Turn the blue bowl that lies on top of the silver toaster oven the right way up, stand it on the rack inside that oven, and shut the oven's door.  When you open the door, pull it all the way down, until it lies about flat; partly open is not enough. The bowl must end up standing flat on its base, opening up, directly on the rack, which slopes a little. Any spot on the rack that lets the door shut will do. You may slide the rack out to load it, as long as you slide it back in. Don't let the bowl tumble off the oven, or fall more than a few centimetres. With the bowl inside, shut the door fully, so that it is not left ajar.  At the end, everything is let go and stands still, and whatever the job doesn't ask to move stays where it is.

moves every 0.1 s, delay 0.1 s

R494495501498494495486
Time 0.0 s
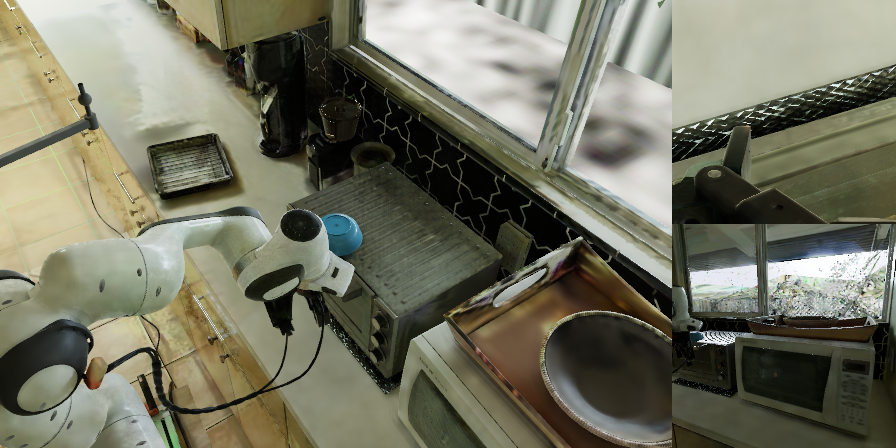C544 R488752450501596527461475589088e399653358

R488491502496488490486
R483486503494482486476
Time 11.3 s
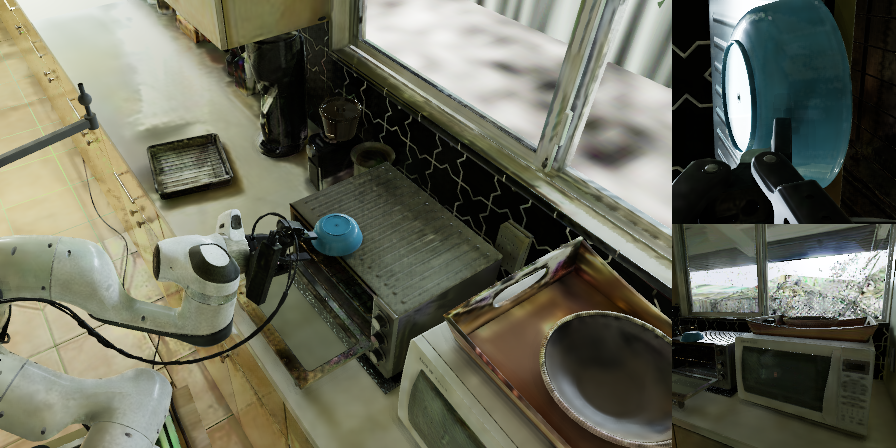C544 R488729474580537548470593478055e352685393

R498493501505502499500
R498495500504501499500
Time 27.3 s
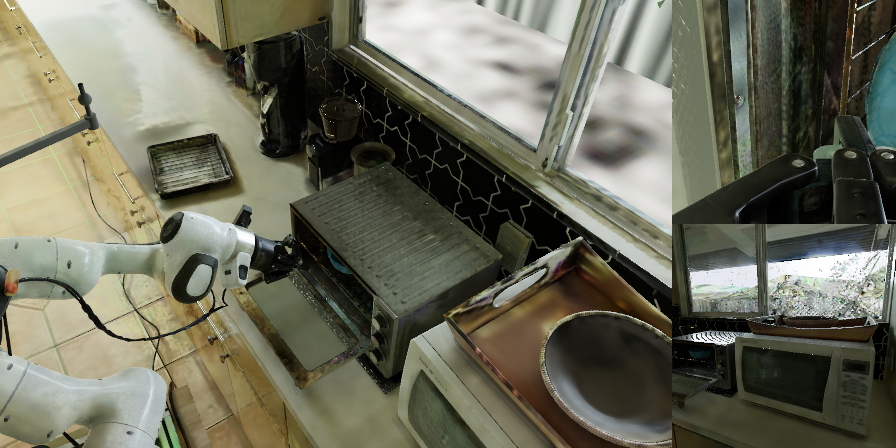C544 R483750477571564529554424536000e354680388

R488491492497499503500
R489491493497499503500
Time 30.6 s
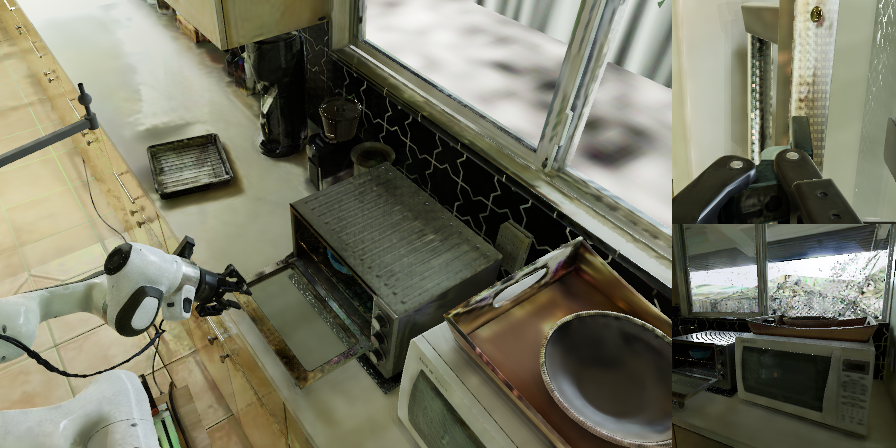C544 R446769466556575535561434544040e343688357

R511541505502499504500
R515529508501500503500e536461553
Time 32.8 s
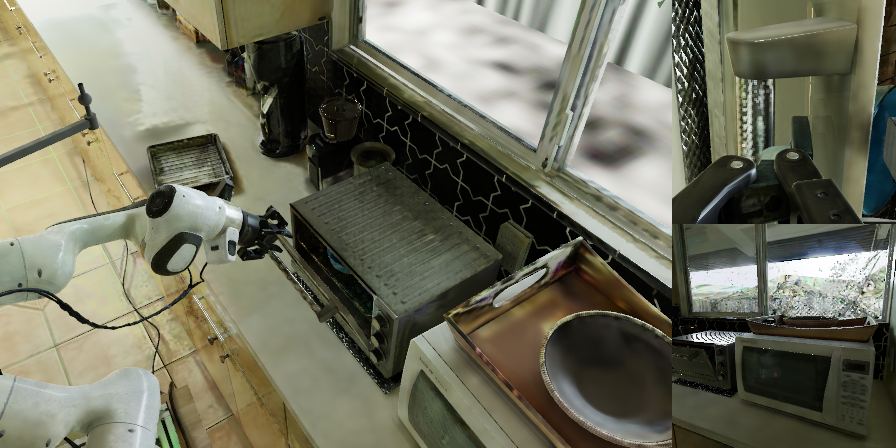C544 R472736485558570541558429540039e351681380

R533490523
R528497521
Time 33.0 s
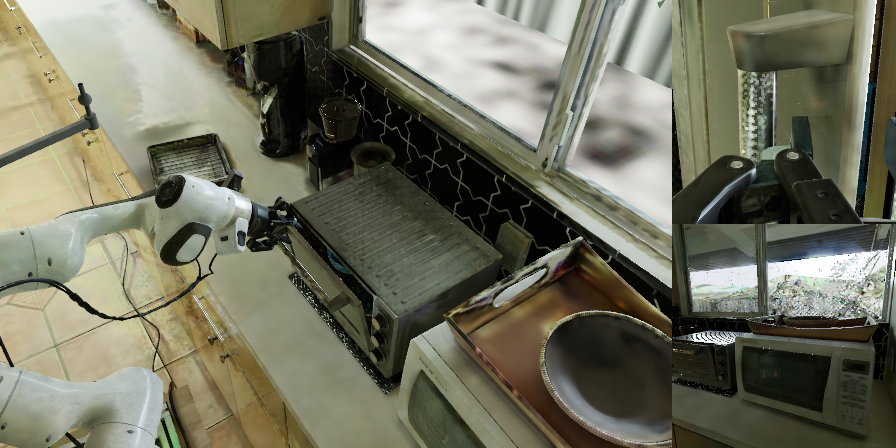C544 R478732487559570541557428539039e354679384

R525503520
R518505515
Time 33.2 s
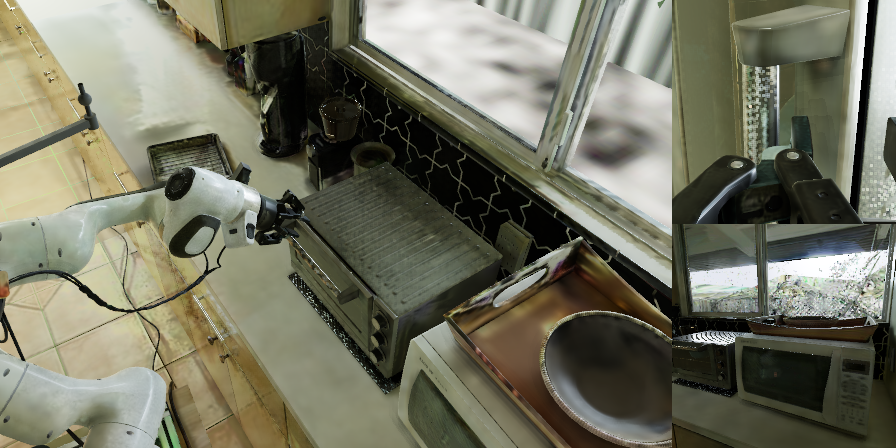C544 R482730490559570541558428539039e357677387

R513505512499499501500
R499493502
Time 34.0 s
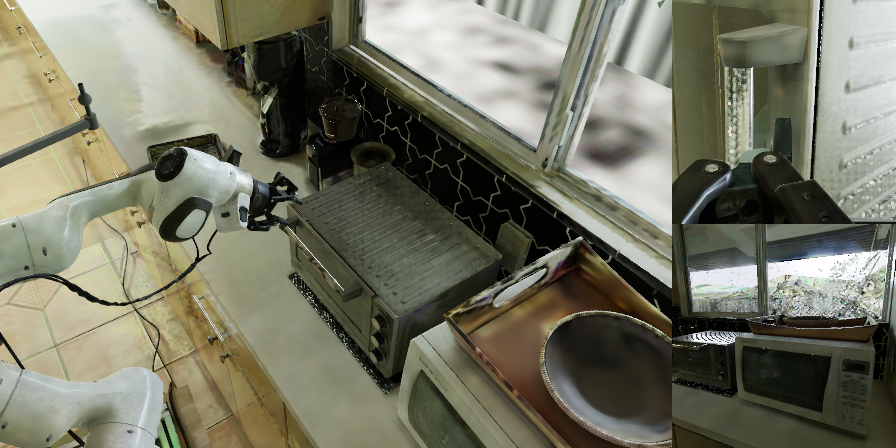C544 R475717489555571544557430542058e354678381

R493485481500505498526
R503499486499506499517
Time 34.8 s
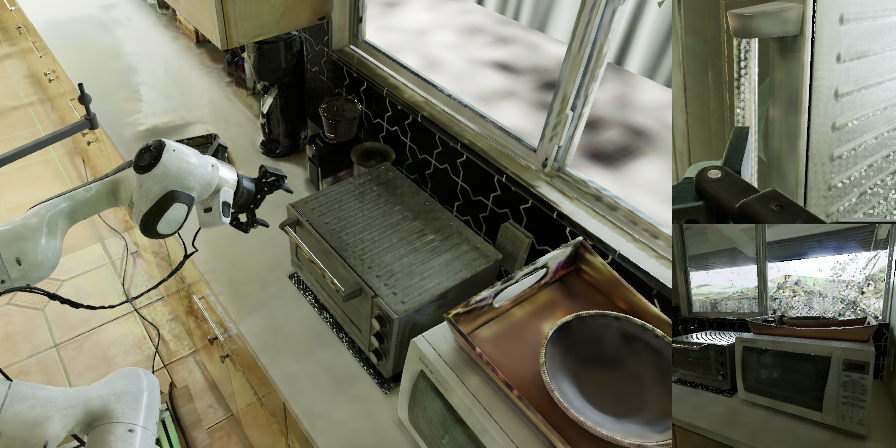C544 R471712484557571541558429541088e349682376

hold
hold
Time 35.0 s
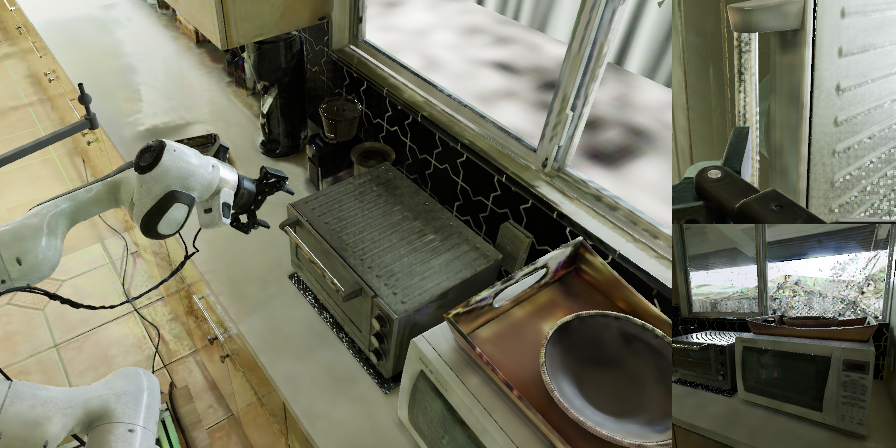C544 R472712484558571541558430540088e349682377

R500499502
R500499502
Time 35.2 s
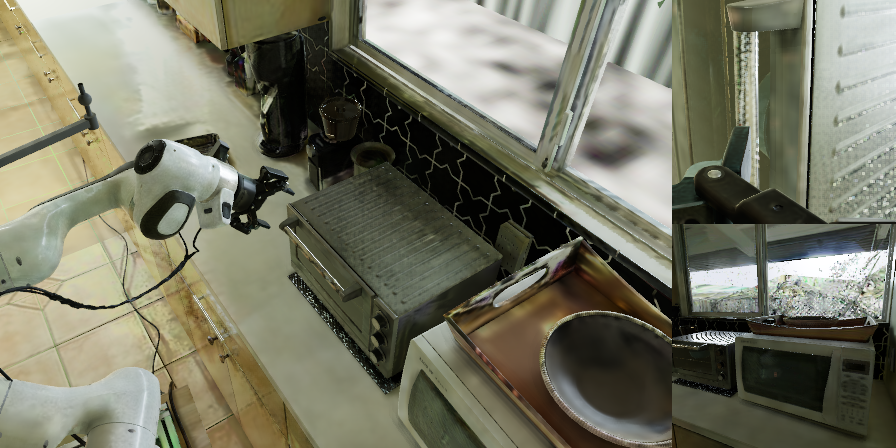C544 R472712483558571540558430540088e349682377

R500499502
R500499502
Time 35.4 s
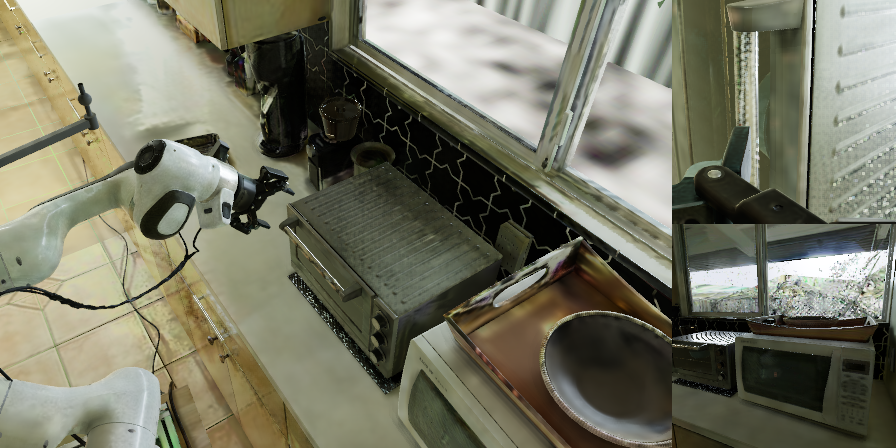C544 R472712483558571540558430540088e349682377

R500499502
hold
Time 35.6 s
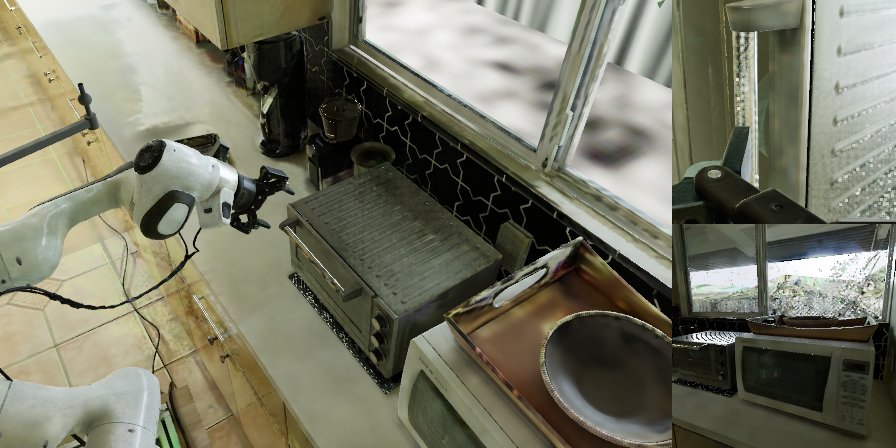C544 R472712484558571541558429540088e349682377

hold
hold
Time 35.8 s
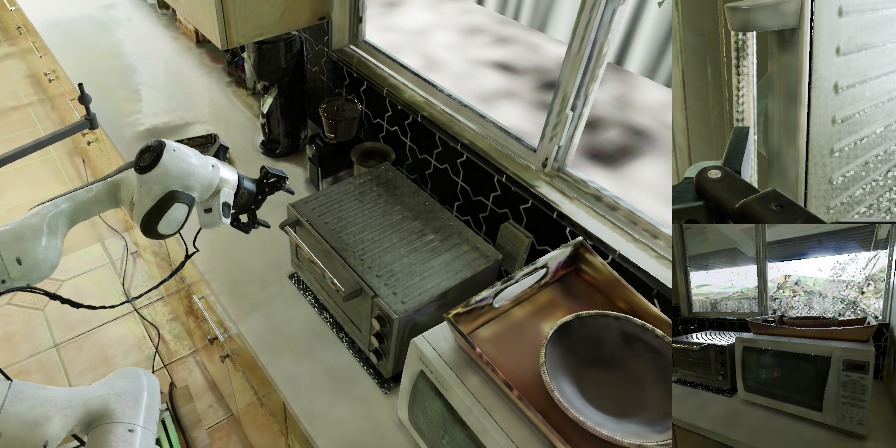C544 R472711484558571541558429540088e349682377

hold
hold
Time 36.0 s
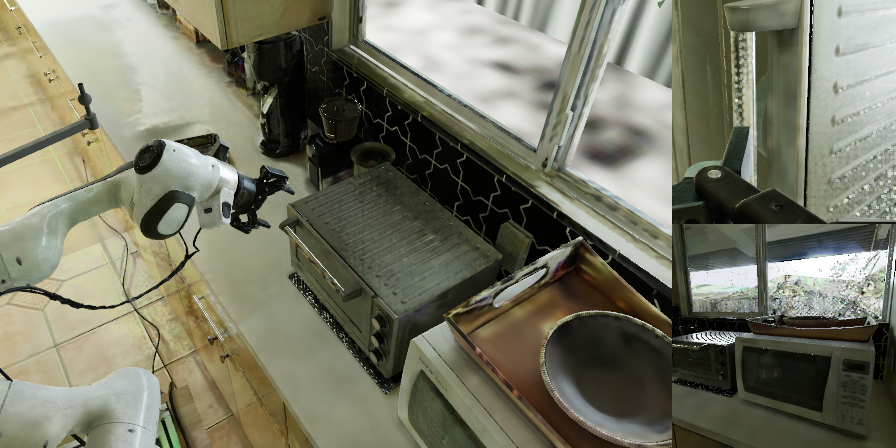C544 R472711484558571541558429540088e349682377

hold
hold
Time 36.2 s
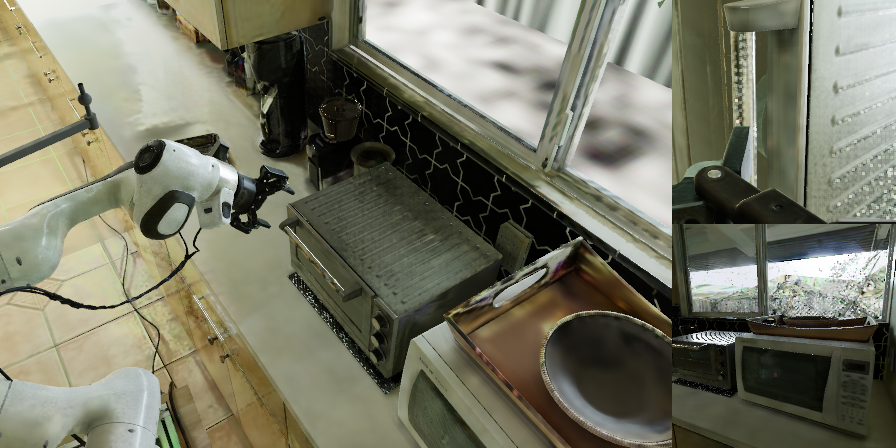C544 R472711484558571541558429540088e349682377

hold
hold
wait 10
done
